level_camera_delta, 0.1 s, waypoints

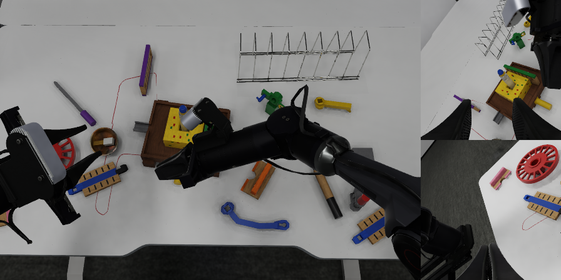R -82 646 240, -90 43 -11, 24 67 70, 0. L -182 521 232, 57 49 66, 43 50 -75, 35. Camera 853, -1 91 42, 100 1 0

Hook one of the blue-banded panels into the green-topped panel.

R500500500500500500500 L511505497510515526499
